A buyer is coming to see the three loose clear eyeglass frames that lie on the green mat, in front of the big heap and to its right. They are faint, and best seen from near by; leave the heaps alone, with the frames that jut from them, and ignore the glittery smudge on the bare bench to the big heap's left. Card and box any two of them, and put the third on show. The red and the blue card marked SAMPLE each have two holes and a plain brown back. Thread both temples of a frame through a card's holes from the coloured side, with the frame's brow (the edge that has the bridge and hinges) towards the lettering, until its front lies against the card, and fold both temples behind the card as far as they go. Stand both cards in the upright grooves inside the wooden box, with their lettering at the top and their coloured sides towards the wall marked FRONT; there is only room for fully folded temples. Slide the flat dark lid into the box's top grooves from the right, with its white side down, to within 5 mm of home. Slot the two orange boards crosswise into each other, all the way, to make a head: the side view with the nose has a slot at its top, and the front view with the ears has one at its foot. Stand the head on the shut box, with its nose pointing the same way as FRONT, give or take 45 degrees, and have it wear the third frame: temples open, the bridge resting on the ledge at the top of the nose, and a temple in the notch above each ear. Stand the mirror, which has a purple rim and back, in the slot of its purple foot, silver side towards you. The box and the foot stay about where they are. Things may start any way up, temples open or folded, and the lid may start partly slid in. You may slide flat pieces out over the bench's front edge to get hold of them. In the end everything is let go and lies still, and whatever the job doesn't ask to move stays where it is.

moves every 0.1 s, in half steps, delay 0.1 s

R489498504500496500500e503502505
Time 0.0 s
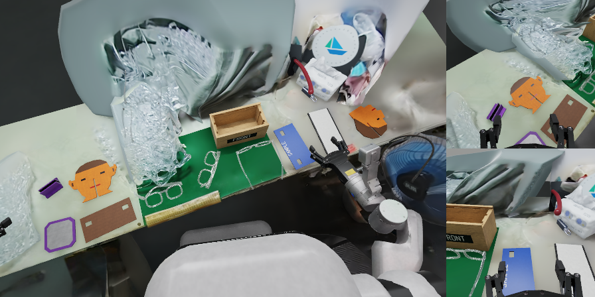C568 R578677325462529588592499540071e588656191 L367647265527557577594501466070e405615159

R456488517505486497500e513508520
R416476530509474493500e527516541
R376464537512462490500e540520564
R348458534515450482500e550522584
R331454523521442475500e559516602
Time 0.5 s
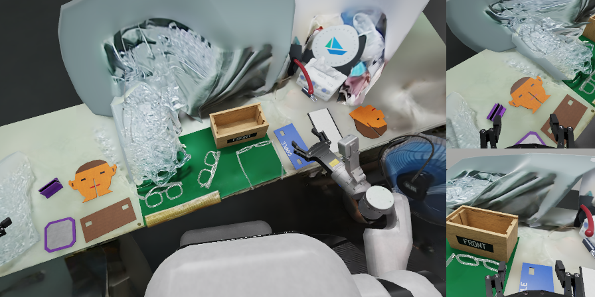C568 R554672331443527577578489561071e595658202 L367647265527557577594501466070e405615159

R330460507522440469500e565506615
R341474491523440461500e568494623
R366492477524440453500e567478625
R400512468523444447500e566462623
R438532469522450441500e561448614
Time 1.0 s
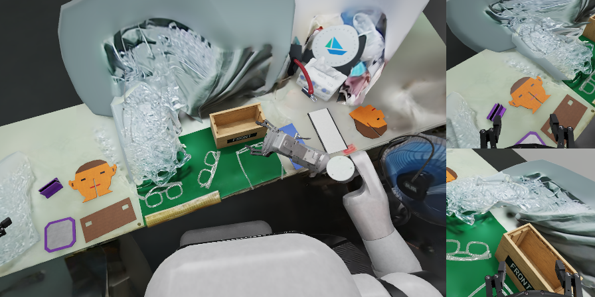C568 R518670327422541547528456585071e610656228 L367647265527557577594501466070e405615159

R476546474522458441500e557436601
R513550486520466443500e552428586
R539552495518474444500e547428569
R556546508517480450500e537432553
R559536510513486458500e530440538
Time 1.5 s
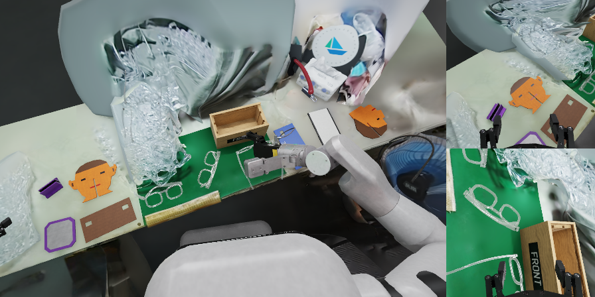C568 R520683322438570534478442579071e622642248 L367647265527557577594501466070e405615159

R553526511509492469500e522454524
R535512510507496483500e514470513
R515504505503498492500e505486505
R506500503
hold
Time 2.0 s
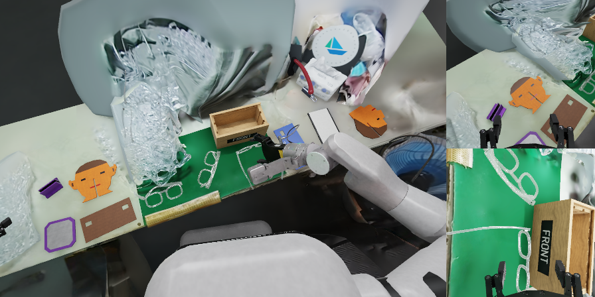C568 R527687323447577535466443575071e625635252 L367647265527557577594501466070e405615159

hold
hold
R489524516502502498460
R474546530502504498460
R470540521500502500465
R468534519500500502485
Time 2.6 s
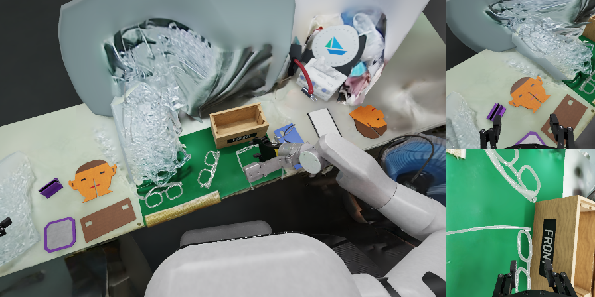C568 R525693327449578537466442574030e621639254 L367647265527557577594501466070e405615159

R468540523500500502495
R471536517
R478522512
R489510502490500496486
R497504493479500490486
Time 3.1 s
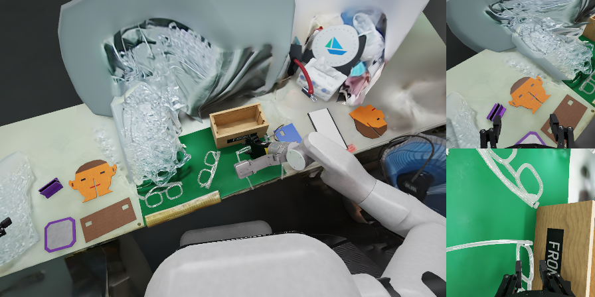C568 R520701330450580534466446576021e615644258 L367647265527557577594501466070e405615159

R497494493475500490491
R497494495475500492500
R497494495475502492500
R499496496475502490500
R497494495475500490500
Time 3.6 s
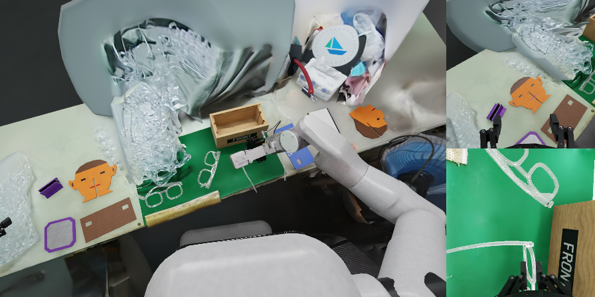C568 R522701327459590514462469587012e610643266 L367647265527557577594501466070e405615159

R497494495475500490500e481470551
R496494501487500496488e492472535
R500494510500500498488
R501498504502500500495
hold
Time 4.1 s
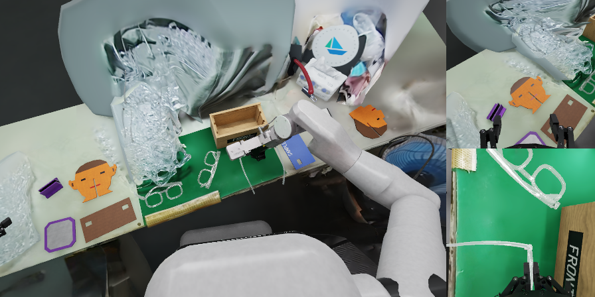C568 R521701326463593504461480590004e607640273 L367647265527557577594501466070e405615159

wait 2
R503476494
R506452487
R511420473
R514400464e543434510
R510434479e533444510
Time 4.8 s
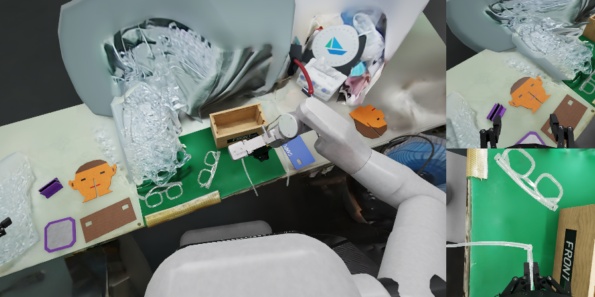C568 R522688320462592503461481590004e611636273 L367647265527557577594501466070e405615159

R511474504
R504498503
hold
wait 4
L501516496498498500500e505502495
L506562487490490500500e519510485
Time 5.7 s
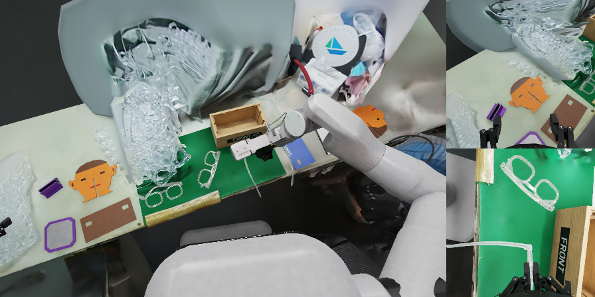C568 R524684320463593504461480590004e614631274 L366648265527557577594501466070e406616158

L521616473480480501500e538518470
L543650461473476501500e555526463
L566660457473476501500e566530461
L584646462478480500500e569532463
L592620471484484501500e568530469
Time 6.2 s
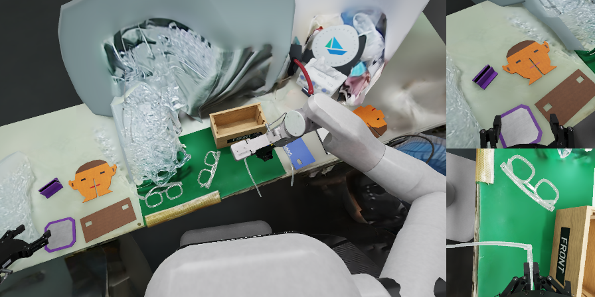C568 R524684320463593504461480590004e614631274 L376683256510574567599500486070e417620151

L582584484490488500500e557524477
L558546494496492499500e537516486
L527516499e517506495
L508502499
hold
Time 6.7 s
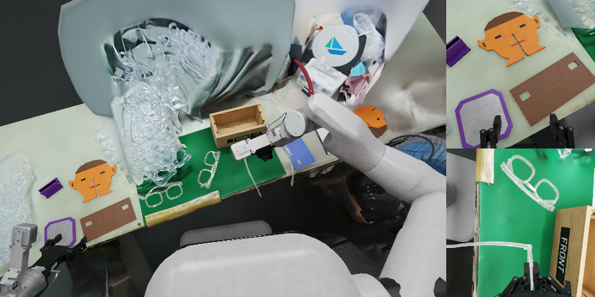C568 R524684320463593504461480590004e614631274 L387694254505577564600500493070e426625148

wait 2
L502504511500494500500
L504508523500488500500
L511506530500486498500
L511506532500486498500
L511506532502486500500e512542512
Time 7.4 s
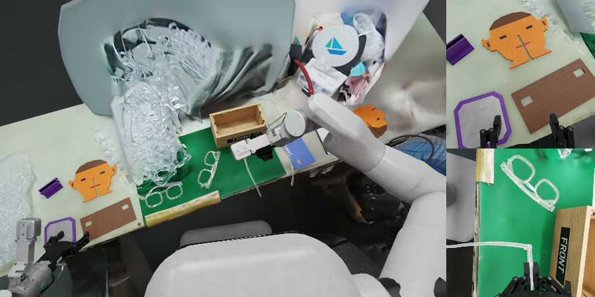C568 R524684320463593504461480590004e614631274 L388696258498578563600500503070e427629149

L510502522502490500500e513532508
L510502524502490498500
L507506528502486500500
L511506532502486498500
L513506533502486498500
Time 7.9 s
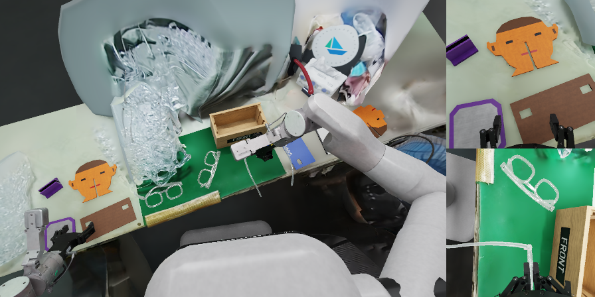C568 R524684320463593504461480590004e614631274 L390698264491577563599500515070e429637152

L511504532502486500500
L510502524502492498500
L508502524502490498500
L506506525500486500500
L512504535502486498500e507538528
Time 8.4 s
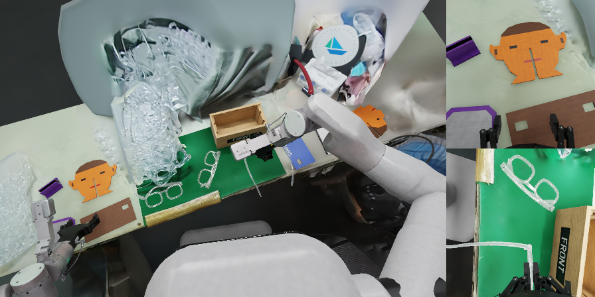C568 R524684320463593504461480590004e614631274 L391700269483578561596501526070e432646157

L512504535502486498500e505536529
L511506532500486500500
L510502524502492498500
L510506522504492499500
L505516519502490500500
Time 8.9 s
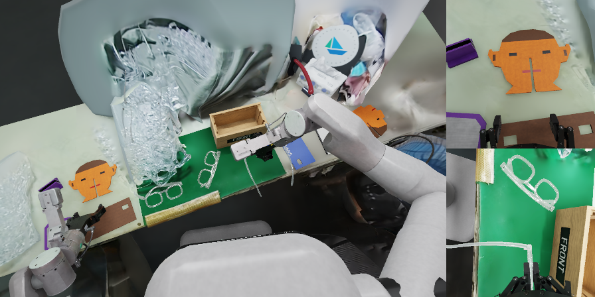C568 R524684320463593504461480590004e614631274 L392701275476577559593501537070e434655163

L510522524500490498500e501518520
L508522524500490498500e495516519
L505516517
L505516509
L500522502
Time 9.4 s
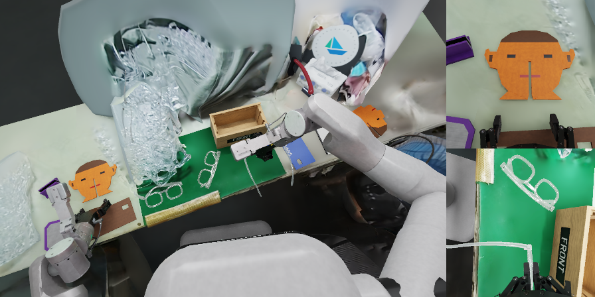C568 R524684320463593504461480590004e614631274 L394706280473577558591500542070e435658166

L501520496
L503514492e486484487
L507506485e485478481
L506504479
L508502475
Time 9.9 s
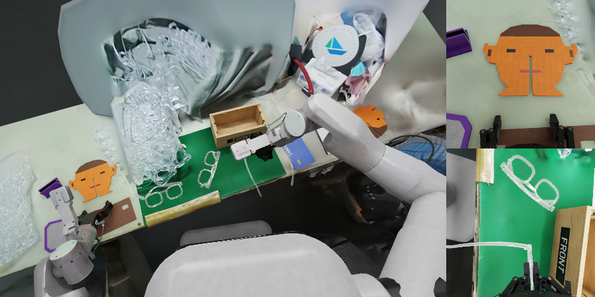C568 R524684320463593504461480590004e614631274 L394708277473577558590500543070e435655164

L509500473
L511502470
L508500477
L508500477e499476480
L508500477e500474478
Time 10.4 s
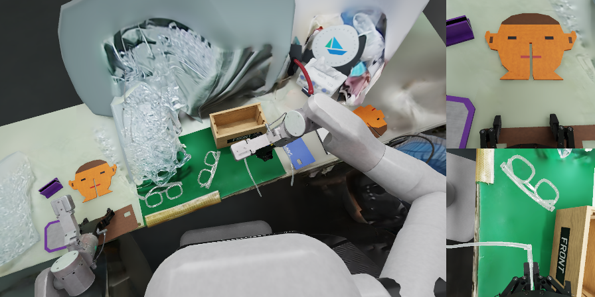C568 R524684320463593504461480590004e614631274 L397708271473577558590499543070e437650158

L506502475
L506500479
L504488490
L500478502
L496470510
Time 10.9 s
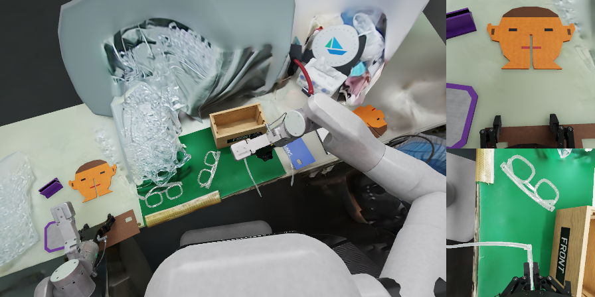C568 R524684320463593504461480590004e614631274 L398707268473577557591500542070e437646154

L497480508
L494482497502504502460
L492482486500510500460
L489480480500514500467e464444475
L486480477500516502486e466440476
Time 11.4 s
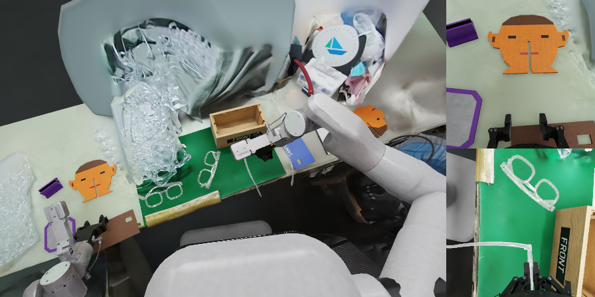C568 R524684320463593504461480590004e614631274 L397701267477576560593498537031e435641153

L486486473498518502495
L485490471498518502500
L483492471498518502500
L485494471498518502500
L488496478498512502500
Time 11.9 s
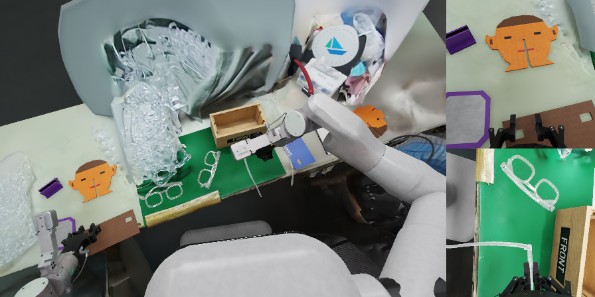C568 R524684320463593504461480590004e614631274 L394698261487576563598499521027e430629148

L487498480498510502500
L489494482500512502500
L487494480498512502500e507490495
L489494480498512500500e511500496
L489494484500510500500
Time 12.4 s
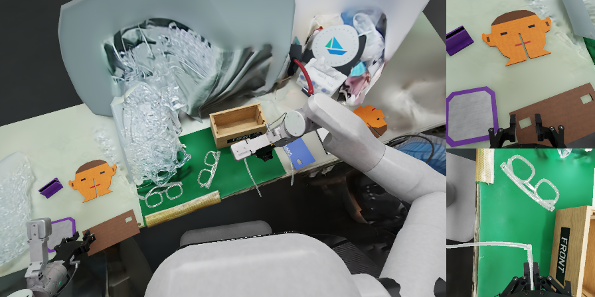C568 R524684320463593504461480590004e614631274 L393696256494577563599499511027e429623146

L488494486500508502500
L492498486500506500500
L494496489500506500500e512514500
L494498489500508500500e514520500
L491494494502506500500
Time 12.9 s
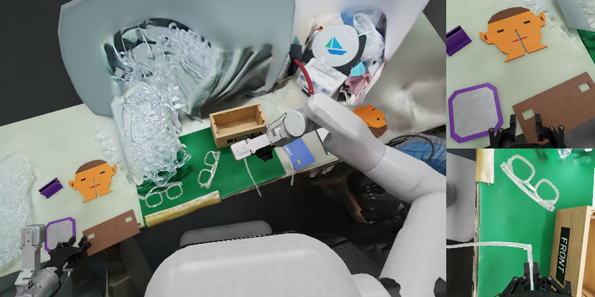C568 R524684320463593504461480590004e614631274 L391695253498577564600499503027e430623145

L491496492
L493496491500506500500
L495498491500506500500e508514501
L493498491498506502500e512520502
L495494495502504500500
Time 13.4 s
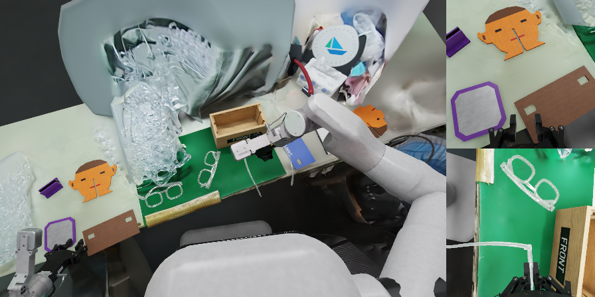C568 R524684320463593504461480590004e614631274 L390695251501577563600500498027e431624145

L493494493502506500500
L492498490
L492498490498506500500e504512503
L495496491498508500500e506516503
L494496497
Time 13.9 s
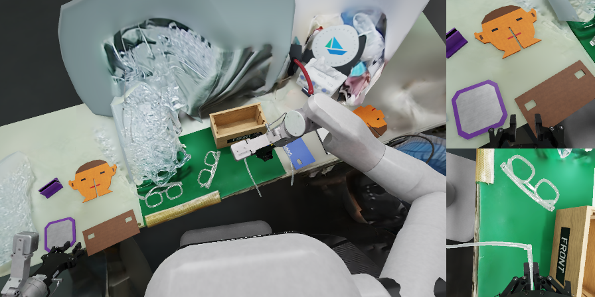C568 R524684320463593504461480590004e614631274 L389694249505577563600500492027e432625145

L496498499
hold
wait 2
L503492496508492487500
L505484493515484474500
L502484488517478471500
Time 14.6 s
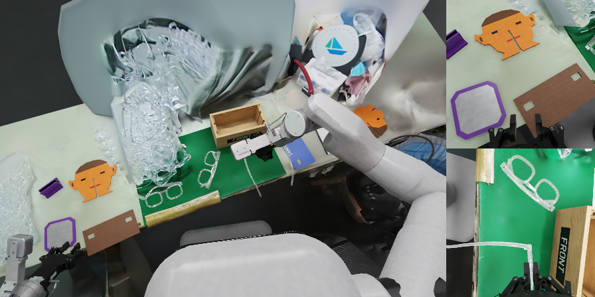C568 R524684320463593504461480590004e614631274 L390692248509573568600491497027e435628146

L502486490517478471500
L504490489517480471500
L504490489517480471500
L502492488517480471500e535528506
L504494490517480471500e535528508
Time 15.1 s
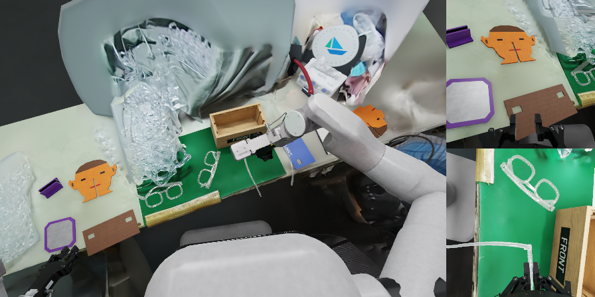C568 R524684320463593504461480590004e614631274 L392688246514558580593464511027e443633146

L503496492517478471500
L506498491516478468500
L506500489518480469500
L506500491517480471500
L506502491518480469500
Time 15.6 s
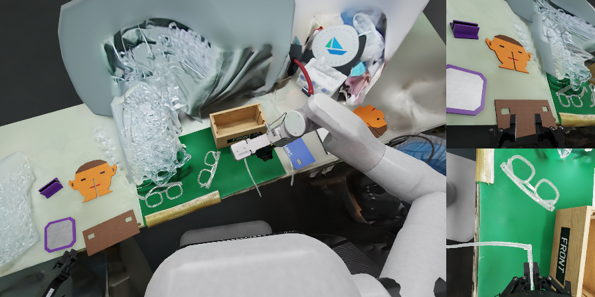C568 R524684320463593504461480590004e614631274 L393687244511542590576438519027e451638147

L508502491518480469500e522502502
L506504489516480468500e519496497
L509508485513482470500
L508512487515480470500
L508512491518480469500
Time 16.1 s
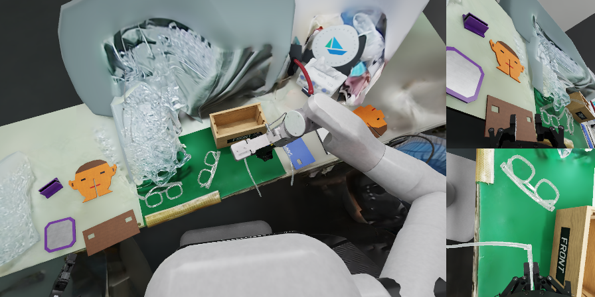C568 R524684320463593504461480590004e614631274 L394687241504525597553417519027e457639148

L508518491518480469500e514502502
L506524491518480469500e506496499
L508526491507490481500
L505524493506492487500
L505524495509488483500
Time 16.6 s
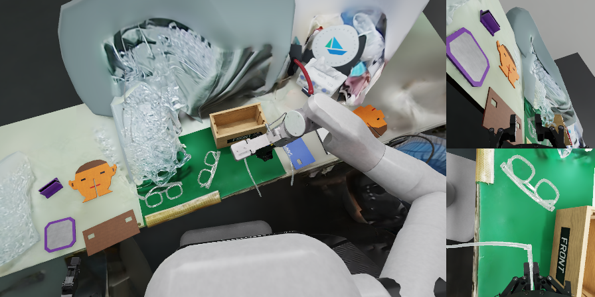C568 R524684320463593504461480590004e614631274 L395691239495512599532406513027e460641149

L505530495512486478500e494498499
L505530495509488481500e483494495
L509534493505494485500
L505528495506494487500
L502522498506494489500
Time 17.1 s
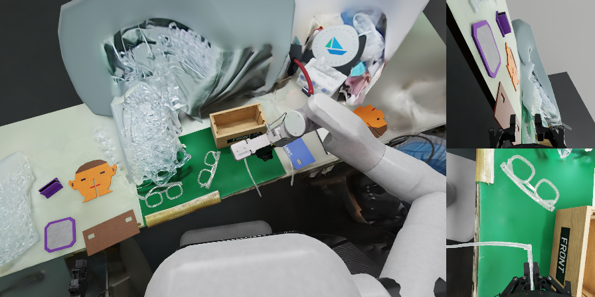C568 R524684320463593504461480590004e614631274 L396698238486506599517402508027e459642150

L502520498506494489500e480496497
L502516498503496492500e475490492
L508520499501500494500
L504516499503496494500
L502514500503496494500
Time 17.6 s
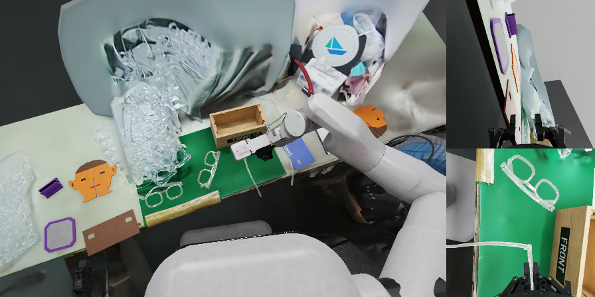C568 R524684320463593504461480590004e614631274 L397702237483503598510401505027e457642150

L500512498503496494500e480494497
L500512498503498494500e475492494
L506514499501500494500
L502512498
L502510500503498496500
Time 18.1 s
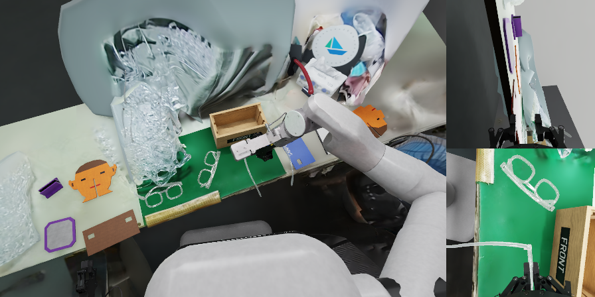C568 R524684320463593504461480590004e614631274 L397705237480501598506400503027e454643150

L502510500e486498500
L502510500503498496500e482496499
L504512499501500494500
L503512496501498494500
L500510500
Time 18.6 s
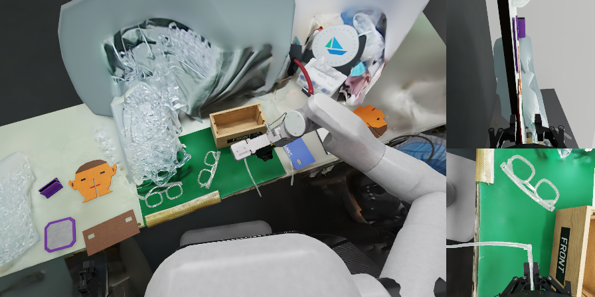C568 R524684320463593504461480590004e614631274 L397707236478500598502400501027e452644151

L502510500503498496500
L502510500
L502506500
Le490496498
Le490494496
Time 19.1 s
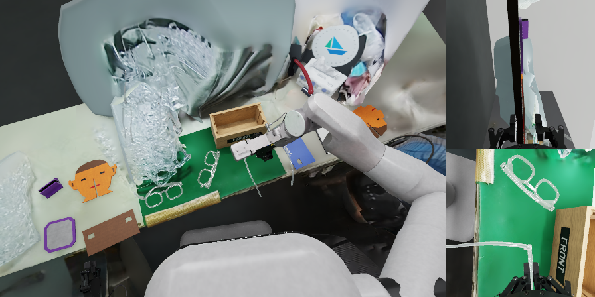C568 R524684320463593504461480590004e614631274 L397709237477499597500400499027e452645151

hold
hold
L496500511
L494500523
L493496531500498498500
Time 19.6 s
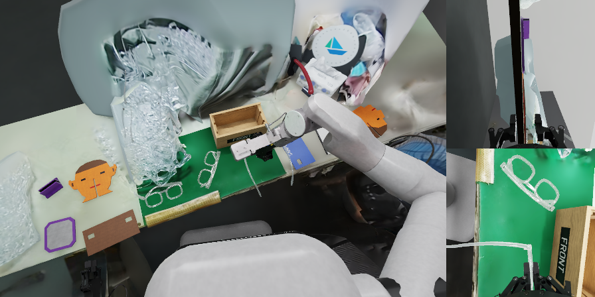C568 R524684320463593504461480590004e614631274 L397710238477500597500400500027e451645152

L491496529
L493496527
L493498527
L496496522e483502503
L498496514e482498501
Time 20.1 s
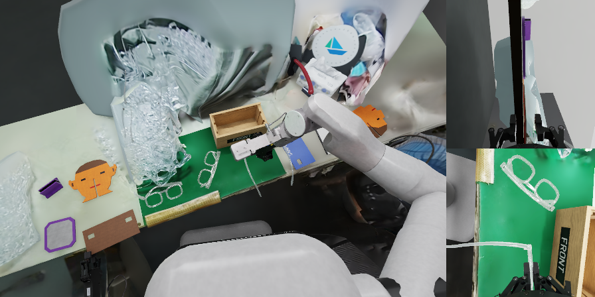C568 R524684320463593504461480590004e614631274 L395709244475500597499400500027e451646153

L503500507500502500474
L502502502500502500474
L500502502500500500484
hold
hold
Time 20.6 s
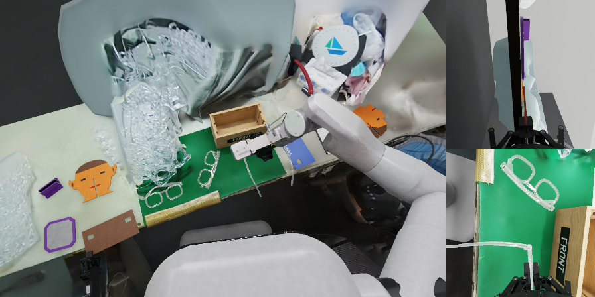C568 R524684320463593504461480590004e614631274 L395709245476500597499400500003e449646152

hold
L500488498
L501476494
L502472488
L502478488
L502478490
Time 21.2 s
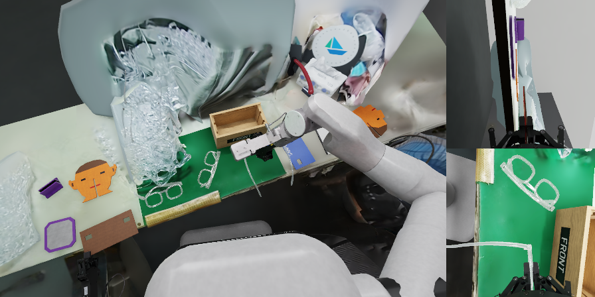C568 R524684320463593504461480590004e614631274 L395704244476500597499400500003e450643150

L501474492
L501472494
L501470494e493470484
L501470492e491468484
L503474492
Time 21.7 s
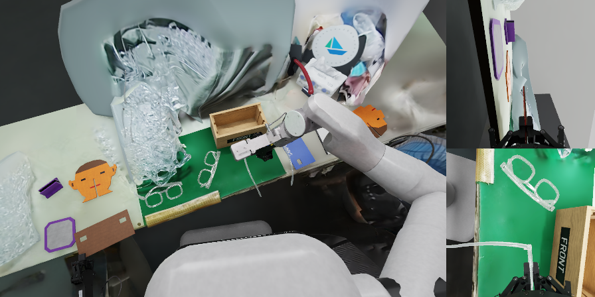C568 R524684320463593504461480590004e614631274 L395697243476499597499400499003e451638147

L501472494
L501480496
L501492496
hold
hold
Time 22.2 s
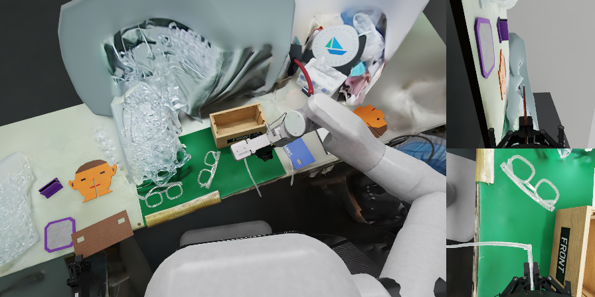C568 R524684320463593504461480590004e614630274 L396693242476500597499400500003e450634145

hold
R494488497500496502498
R490478496501494506498
R486470498503492509498
R489472496503492509498e515466507
R489472494503492509498e517458507
R496470501505492507498 Le488494498
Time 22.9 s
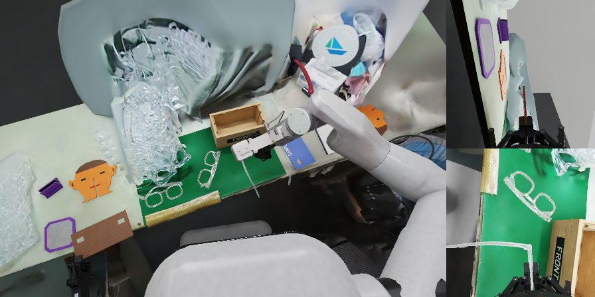C568 R521679319456590502456477587004e615627275 L396693242476500597499400500003e450633145

R494474501503494507498 Le486494498
R490476498501494506498
R488474498503492507498e507474505
R488472498503490509498e509468506
R492470499503492507498
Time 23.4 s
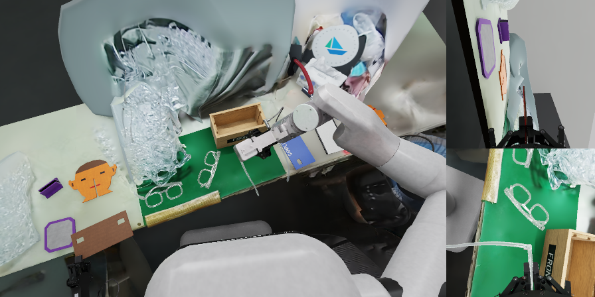C568 R518672318450587500452473583004e617622275 L396693242476500597499400500003e449633145

R490470500503492509498
R488470498503492509498
R492478499503494507498e506480501
R492478499503494507498e506476503
R492474497503492507498
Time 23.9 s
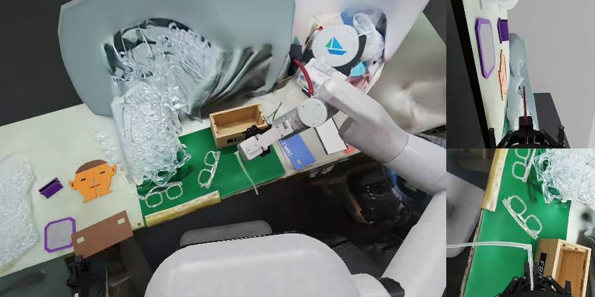C568 R515666317445583498449468580004e618619276 L396693242476500597499400500003e449633145

R488470498503492509498
R489472496503492509498
R488472498503492509498
R489472496503492509498e503480505
R490478498501494506498e503478505
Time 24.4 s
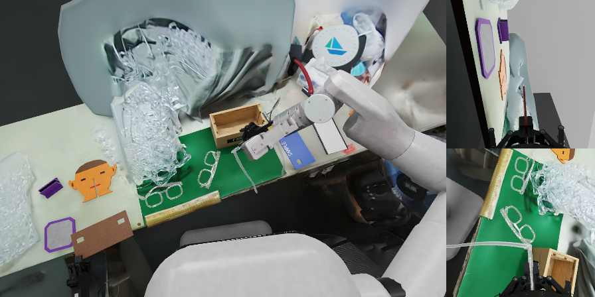C568 R512659315438579495446462575004e619616276 L396693242476500597499400500003e449633145

R494476501501494504498
R490472500503492507498
R489470496503492509498
R487472496503492509498
R487472496503492509498
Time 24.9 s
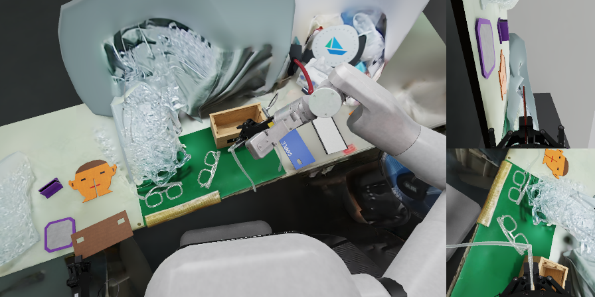C568 R510653315435575492443458571004e619613277 L396693242476500597499400500003e449633145

R487470496503490509498e499482506
R489476496501492506498e499480506
R492478501503494507498
R490474498503494509498
R488472498501492508498
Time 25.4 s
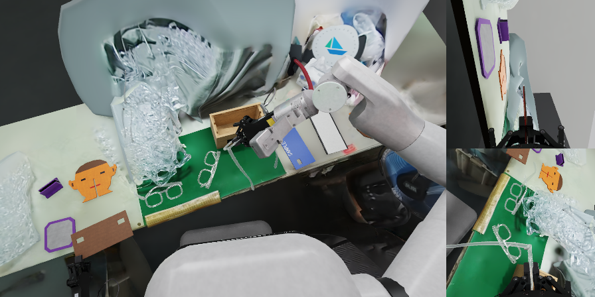C568 R507647313430571488441453566004e619611278 L396693242476500597499400500003e449633145

R488470498503492509498
R485470495503492509498
R485470493503492509498e497484508
R489478496501492506498e497482506
R492478499503494507498
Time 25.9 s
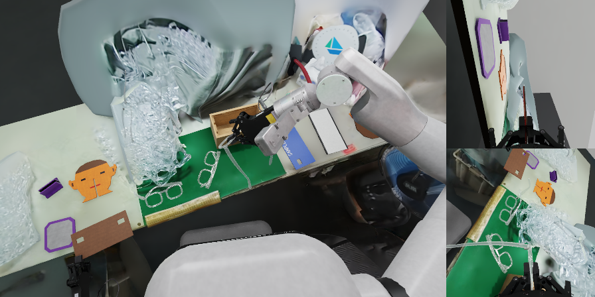C568 R504640312426566484440448561004e618610279 L396693242476500597499400500003e449633145

R490474498503492509498
R487472496503490509498
R484470497501492508498
R485470495501492508498
R487470496503492509498e495484507
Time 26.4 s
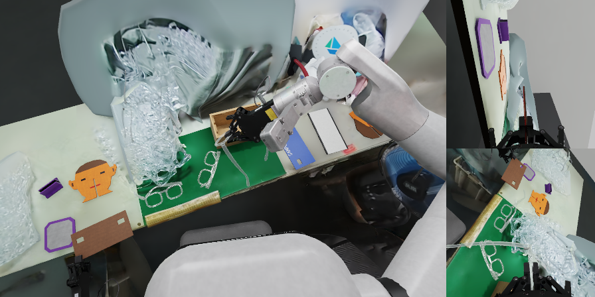C568 R502634312423561480440443557004e617608280 L396693242476500597499400500003e449633145

R489478496503492507498e497482506
R490478496503492507498
R489474496501492508498
R487472494501492508498
R485470495503492509498
